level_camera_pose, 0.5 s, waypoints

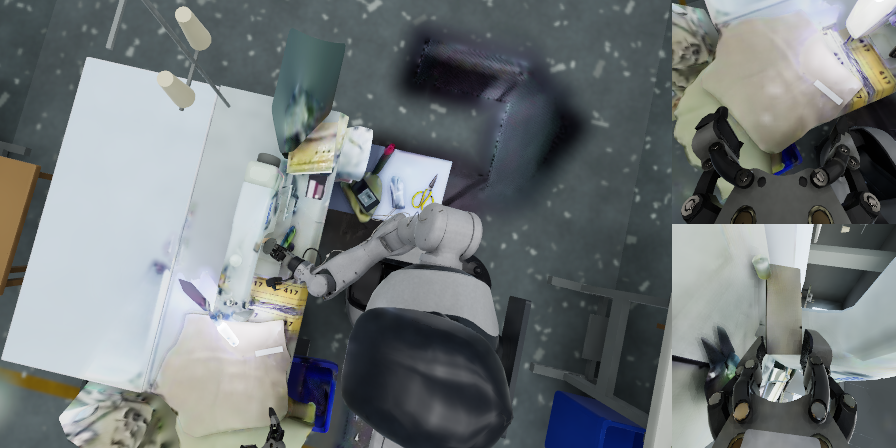R -239 1158 -8, -78 27 56, -27 -96 8, 48. L -245 1025 -570, -65 60 46, 58 -1 82, 121. Camera 1221, 0 100 6, 100 0 0
R440790248422527556473404508048 L439756108435560546558499582121

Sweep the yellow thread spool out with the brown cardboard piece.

R440790247407527526472404498003
